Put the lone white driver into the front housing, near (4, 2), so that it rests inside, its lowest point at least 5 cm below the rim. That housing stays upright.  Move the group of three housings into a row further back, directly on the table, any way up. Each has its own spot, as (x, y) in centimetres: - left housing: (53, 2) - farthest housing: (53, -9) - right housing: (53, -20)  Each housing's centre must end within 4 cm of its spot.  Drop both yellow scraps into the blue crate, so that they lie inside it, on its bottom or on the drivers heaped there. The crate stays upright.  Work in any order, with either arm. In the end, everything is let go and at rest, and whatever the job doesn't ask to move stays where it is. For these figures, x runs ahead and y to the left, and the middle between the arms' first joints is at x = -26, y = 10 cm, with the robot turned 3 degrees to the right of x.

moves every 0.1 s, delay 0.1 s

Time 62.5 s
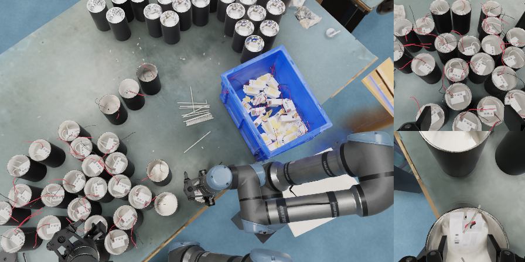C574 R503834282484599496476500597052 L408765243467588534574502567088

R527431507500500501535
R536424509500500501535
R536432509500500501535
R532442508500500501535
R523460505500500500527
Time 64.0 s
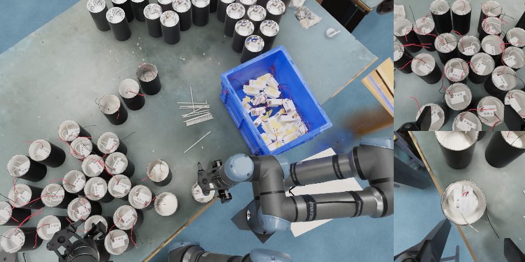C574 R515807285483599496476500597087 L408765243467588534574502567088

hold
hold
hold
hold
hold
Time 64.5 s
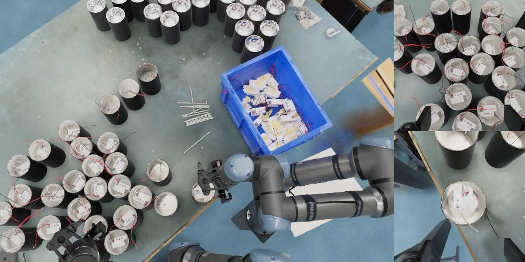C574 R515807285483599496476500597087 L408765243467588534574502567088

hold
hold
hold
hold
hold
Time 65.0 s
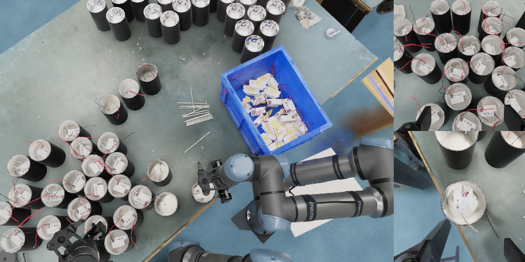C574 R515807285483599496476500597087 L408765243467588534574502567088

done
